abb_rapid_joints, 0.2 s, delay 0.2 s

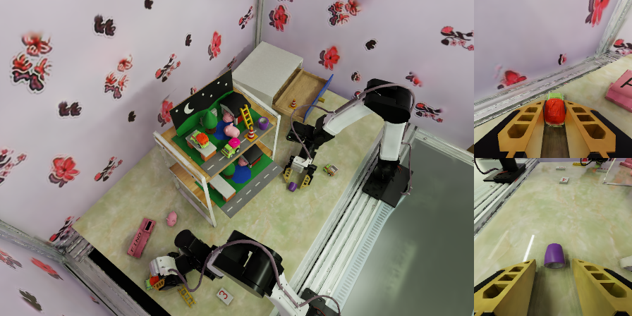R joints 18 106 44 -14 -55 -73, 246 -82 19, -12 82 -55, 99 14 -1, 49. L joints 3 121 47 42 -50 -27, 421 466 28, 47 81 -34, 87 -50 0, 24. Camera 119 448 1024, 31 -42 -86, -81 -59 0
T_ROB_R: MoveAbsJ [18.1,106.1,44.1,-14.2,-54.9,-73.1], vmax, fine, tool0;
T_ROB_R: g_MoveTo 48.8;
T_ROB_L: MoveAbsJ [3.2,121.4,46.9,42.0,-50.3,-26.6], vmax, fine, tool0;
T_ROB_L: g_MoveTo 24.1;

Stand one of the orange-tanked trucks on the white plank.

T_ROB_R: MoveAbsJ [16.1,101.9,47.6,-24.9,-55.1,-77.5], vmax, fine, tool0;
T_ROB_R: g_MoveTo 50.0;
T_ROB_L: MoveAbsJ [1.0,107.7,46.7,16.8,-47.5,-27.1], vmax, fine, tool0;
T_ROB_L: g_MoveTo 16.8;
